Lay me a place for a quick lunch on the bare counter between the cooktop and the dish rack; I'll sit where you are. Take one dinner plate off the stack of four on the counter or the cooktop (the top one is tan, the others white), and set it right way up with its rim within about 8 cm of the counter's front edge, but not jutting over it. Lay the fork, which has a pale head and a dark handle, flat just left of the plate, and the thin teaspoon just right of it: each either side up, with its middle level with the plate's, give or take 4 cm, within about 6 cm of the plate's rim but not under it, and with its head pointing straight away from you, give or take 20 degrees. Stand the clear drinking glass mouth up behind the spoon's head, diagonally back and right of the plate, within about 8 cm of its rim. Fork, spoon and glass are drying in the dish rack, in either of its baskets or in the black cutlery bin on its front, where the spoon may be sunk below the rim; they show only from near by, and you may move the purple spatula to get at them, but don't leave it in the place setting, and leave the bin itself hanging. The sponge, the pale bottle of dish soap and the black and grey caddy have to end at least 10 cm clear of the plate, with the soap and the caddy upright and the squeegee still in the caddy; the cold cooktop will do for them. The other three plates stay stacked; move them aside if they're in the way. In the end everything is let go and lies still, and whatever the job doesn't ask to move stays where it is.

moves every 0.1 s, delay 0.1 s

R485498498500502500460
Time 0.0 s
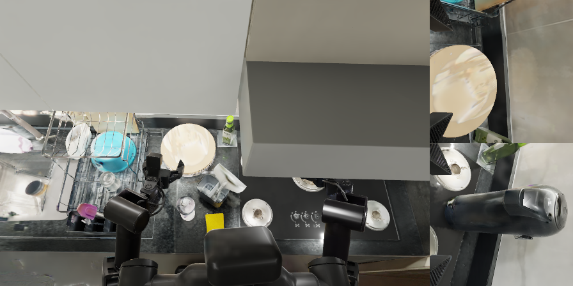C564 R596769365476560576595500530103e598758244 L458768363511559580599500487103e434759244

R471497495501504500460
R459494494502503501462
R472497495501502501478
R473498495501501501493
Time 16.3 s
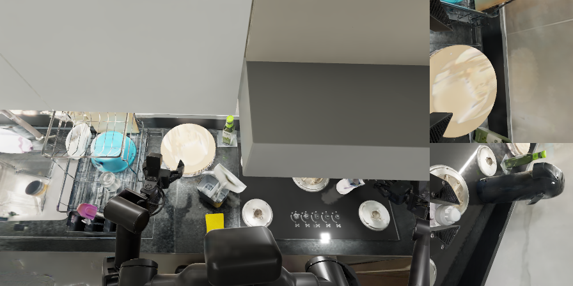C564 R651765348450550570581500558037e637723231 L458768363511559580599500487103e434759244

R500499500500500500509
hold
hold
hold
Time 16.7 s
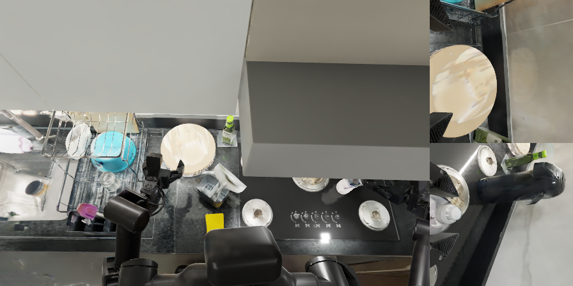C564 R652766348450550570581500558052e637723230 L458768363511559580599500487103e434759244

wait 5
R510484486
R521467471
R508469470500500498478
R488480474498499497478
R485490482498499497483
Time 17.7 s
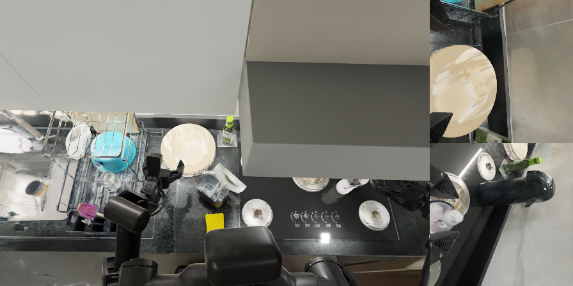C564 R654755339450551570581499559041e637721224 L458768363511559580599500487103e434759244

R479498492498499497494
R470505497497498497500
R463507498497497497500
R474505498498499498500
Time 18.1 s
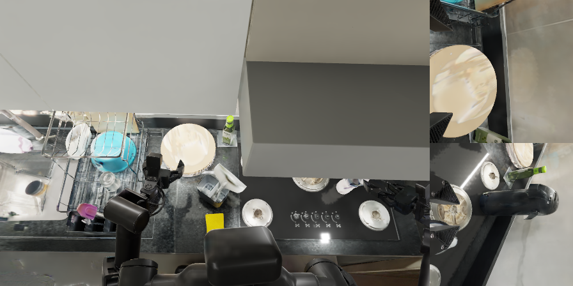C564 R644754336451556567580498560030e635720217 L458768363511559580599500487103e434759244

R474505498498499498500
R469506498498498497500
R463507498497497496500
R474506498497498498500e495506497
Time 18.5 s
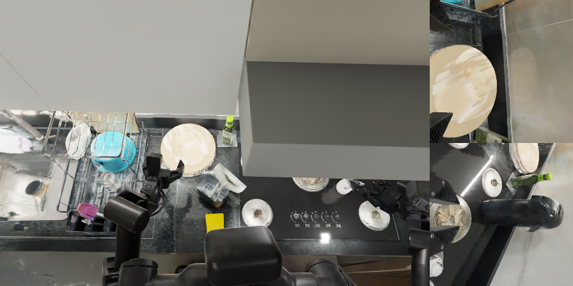C564 R632756335452560564578496562030e634721214 L458768363511559580599500487103e434759244

R473505498498498498500e495507498
R467505500499499498500
R461506499498497497500
R473506498498498498500
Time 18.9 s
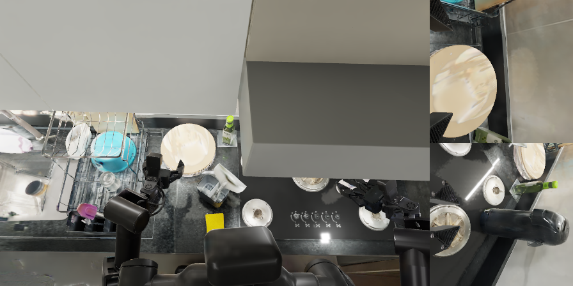C564 R620758335453564561577495563030e632722213 L458768363511559580599500487103e434759244

R473505499498498498500
R468506499497498497500
R461506498497497497500
R472504499498498498500
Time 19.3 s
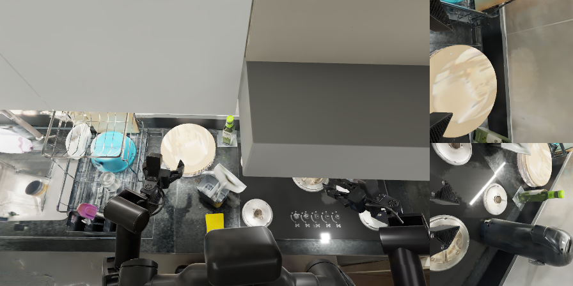C564 R609761334455568558576495565030e633722214 L458768363511559580599500487103e434759244

R472503499498498498500
R467504500498498497500
R461504500498497497500
R473503500499497498500
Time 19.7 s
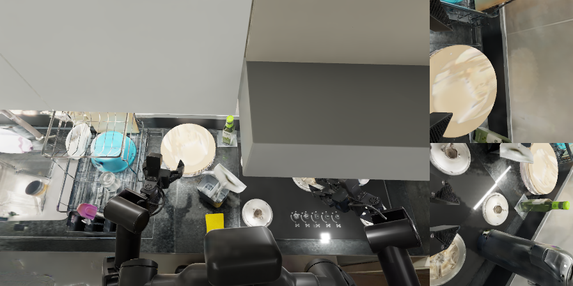C564 R596763334457572555574494567030e634722217 L458768363511559580599500487103e434759244

R472502500499497498500e501509516
R468505500498498498500e501511523
R460503501498497498500
R472501502499498498500
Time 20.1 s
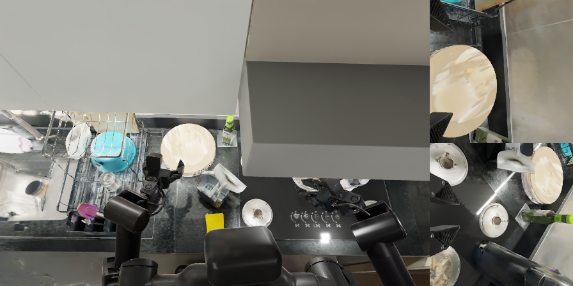C564 R584766333458575551572494569030e635725224 L458768363511559580599500487103e434759244

R472500502500497498500
R468503501498498497500
R461503501498497497500
R471498505500497498500e498507533
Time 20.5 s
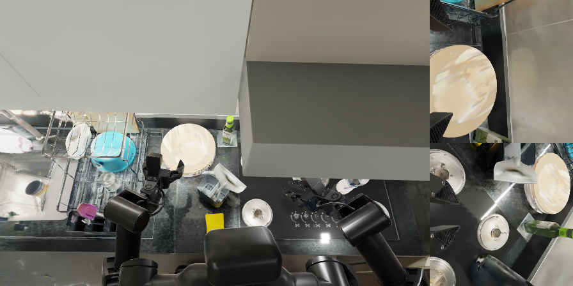C564 R573769332460579547571494570030e634729236 L458768363511559580599500487103e434759244

R470498503500497499500e493509535
R471502504499499497500
R461502502498498498500
R475499506e499492536
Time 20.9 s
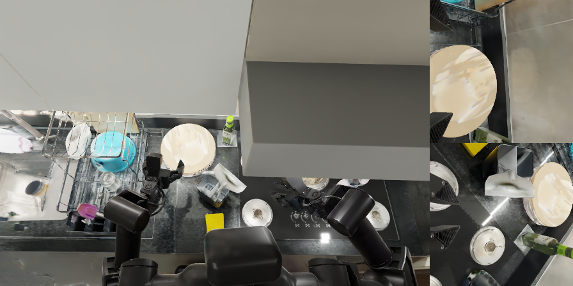C564 R559770331462581543569494572030e631733251 L458768363511559580599500487103e434759244

R477501506499498497500e497492535
R469505502498498496500
R464505503498497497500
R473503503499498498500e496487530
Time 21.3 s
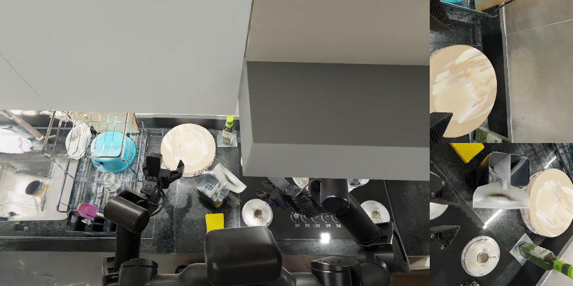C564 R548772331464584541567493574030e628732266 L458768363511559580599500487103e434759244

R473502502498498498500e497482531
R471505501498498496500
R464506501498498496500
R473504501498498498500e487489528
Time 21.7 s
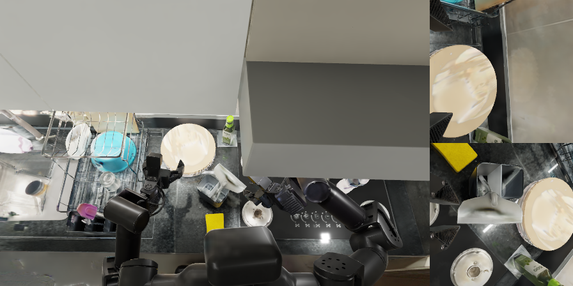C564 R536773331467587537565492575030e623729279 L458768363511559580599500487103e434759244

R473503501498498498500e487487528
R471504502499498496500
R463506500498497496500
R474504500498498498500
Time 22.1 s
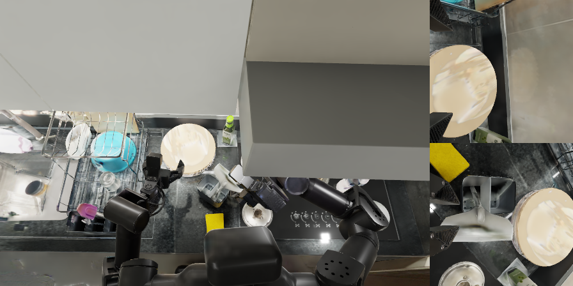C564 R524776331469589534563492577030e615726291 L458768363511559580599500487103e434759244

R474503501498499498500e480489523
R469505501498499497500e474486527
R466505501498497496500
R475504501498498497500
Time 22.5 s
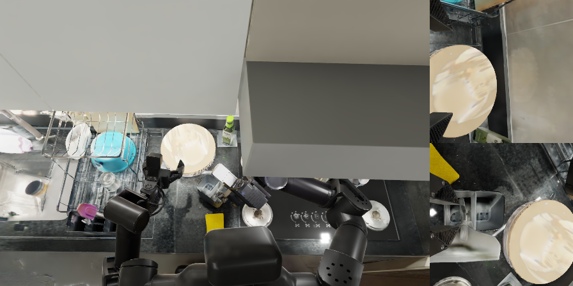C564 R512778330472591530561493579030e605724300 L458768363511559580599500487103e434759244

R478503502499499498500
R480503501499499498500
R481502500e483487513
R486502501500500498500e488485512
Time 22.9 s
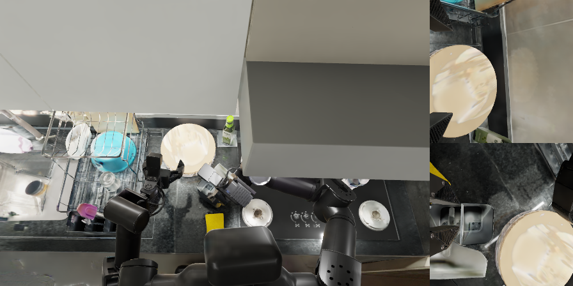C564 R503779330473593527559494580030e595723305 L458768363511559580599500487103e434759244

R490501503
R491501501500499498500
R492501501
R493501502
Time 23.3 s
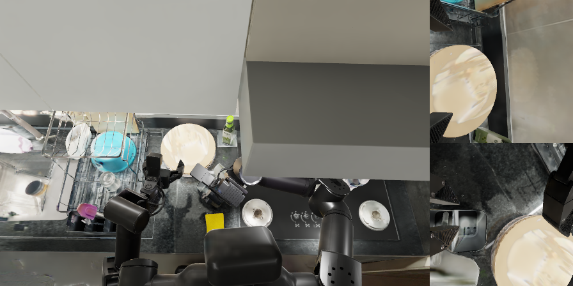C564 R498780330475593526558493581030e591719308 L458768363511559580599500487103e434759244

R493502501499500499500e494490506
R493502501e494488507
R496500503
R498500501
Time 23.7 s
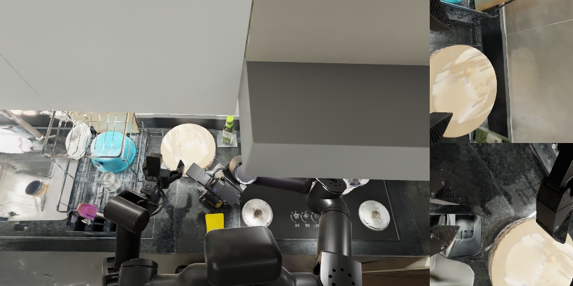C564 R496780330476594525558493581030e588717310 L458768363511559580599500487103e434759244

hold
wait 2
R499514503
R499527505500499500500
R500527500
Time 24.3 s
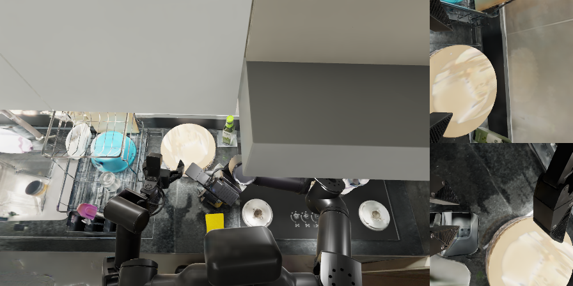C564 R495783332476593526558492581030e587718310 L458768363511559580599500487103e434759244

R498522500
R496519502
R497518501
R498511499
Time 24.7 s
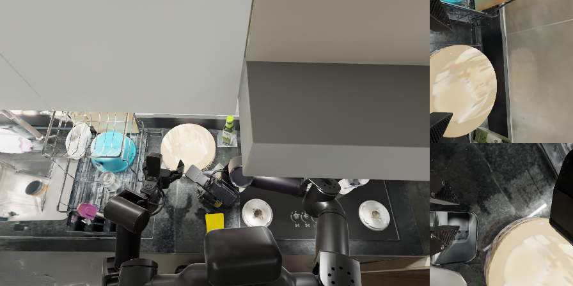C564 R494792333476594526558493581030e586721308 L458768363511559580599500487103e434759244

R498509499
R498509500
R498509500
R498509500
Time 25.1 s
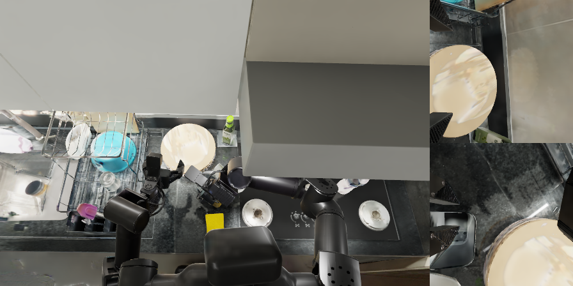C564 R493795334476594526557493582030e585723308 L458768363511559580599500487103e434759244

R498509500
R498509500
R498508500
R499505499500500500469
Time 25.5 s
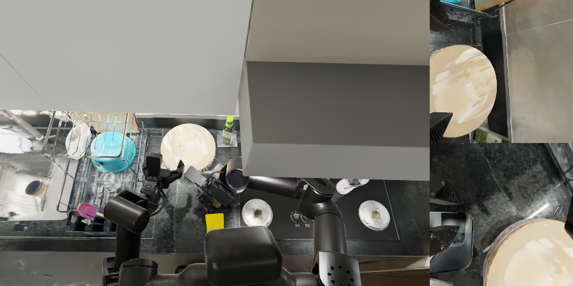C564 R492798335476594525557493582030e584724308 L458768363511559580599500487103e434759244

R500502499500500500469
R500501499499500500480
hold
hold
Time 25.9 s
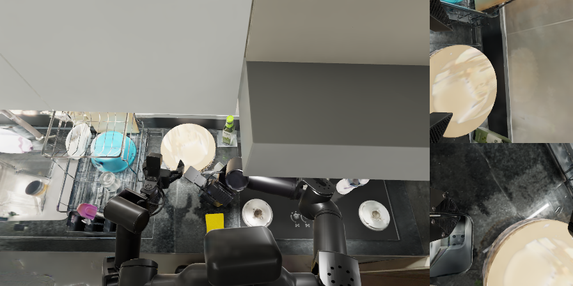C564 R492799335476594525558493581002e583724307 L458768363511559580599500487103e434759244

hold
hold
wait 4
R501487499
R502473499
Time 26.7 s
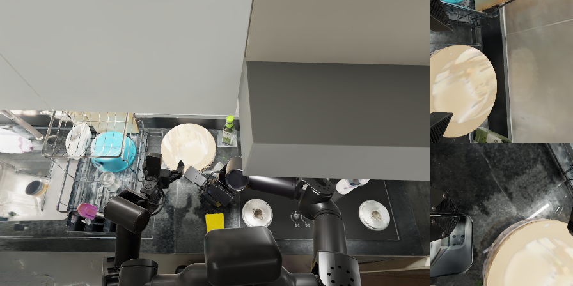C564 R492798334476594524557494582002e584724308 L458768363511559580599500487103e434759244

R515473505
R529483507
R535491505
R533493502
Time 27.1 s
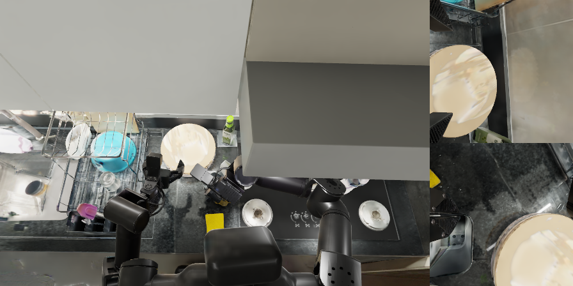C564 R500791334476594524557493582002e591721307 L458768363511559580599500487103e434759244

R534495502
R536498502
R522498502
R522497501
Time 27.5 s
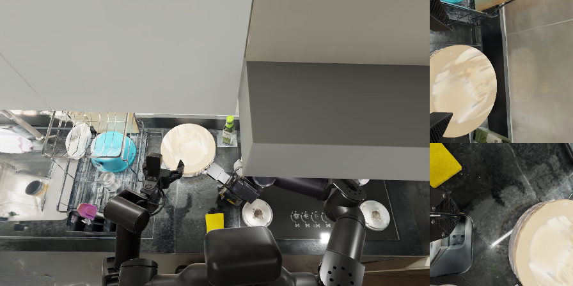C564 R514791334476594524557493582002e604719303 L458768363511559580599500487103e434759244

R529497500
R538498502
R522497502
R522497502
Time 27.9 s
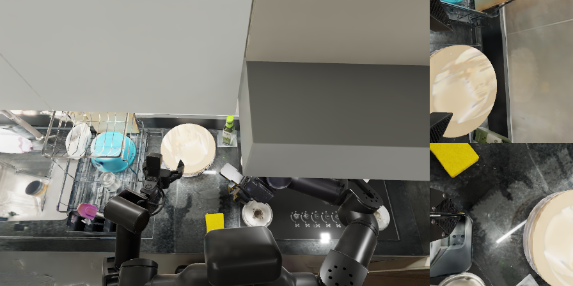C564 R525790334476594524557494582002e613717298 L458768363511559580599500487103e434759244

R529497501
R538498502
R522497501
R522497501
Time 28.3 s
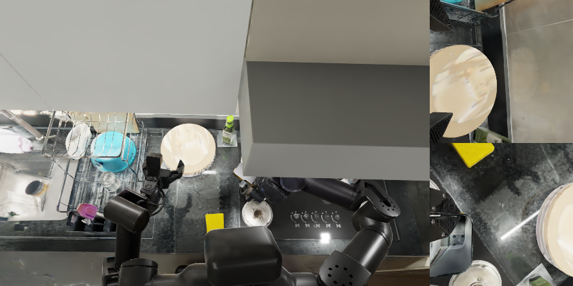C564 R537790334476594524557494582002e622714292 L458768363511559580599500487103e434759244

R529497501
R538498503
R523498502
R522497501
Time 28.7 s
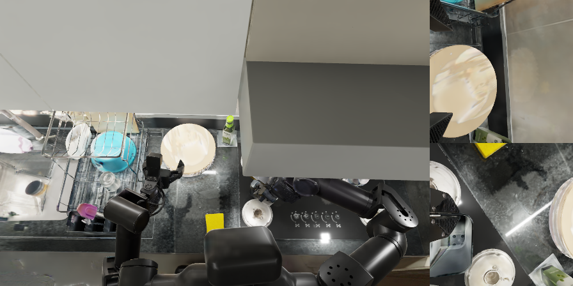C564 R548790334476594524557494582002e630710285 L458768363511559580599500487103e434759244

R528496500e519483480
R538496502
R523497502
R522496502
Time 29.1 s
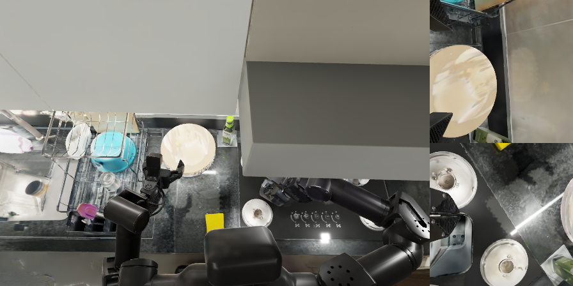C564 R560790334476594524557494582002e637705278 L458768363511559580599500487103e434759244

R527496501
R534496502
R523497500
R515503500
